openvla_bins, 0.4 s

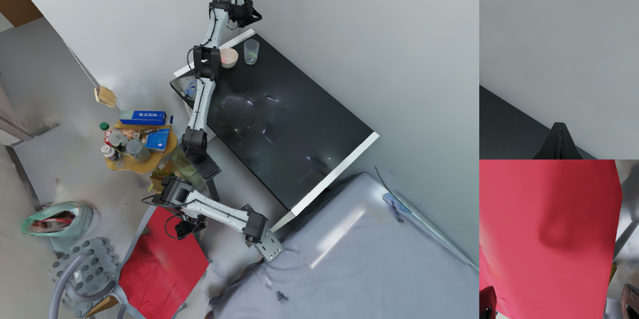R -250 354 1060, -42 71 57, 69 -17 70, 85. L 87 -641 1000, 85 -17 50, 50 -1 -86, 0. Camera 846, 0 -40 -92

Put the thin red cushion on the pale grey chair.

133 108 88 135 137 123 222 128 128 128 128 128 128 0
